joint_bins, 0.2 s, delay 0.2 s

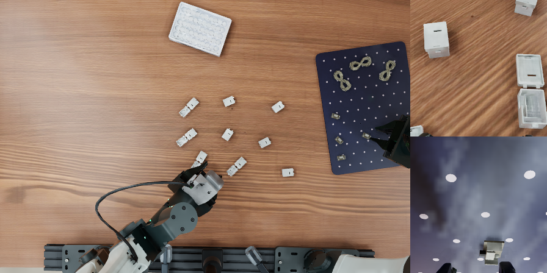R joints -34 111 71 -53 -23 77, 307 -381 33, 18 38 -91, -92 38 -3, 24. L joints -53 88 10 44 -7 -6, 210 10 42, 59 -56 -57, -69 -73 0, 34. Camera 294 17 894, 0 1 -100, 2 -100 -1

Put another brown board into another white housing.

128 128 128 128 128 128 66 128 128 128 128 128 128 90
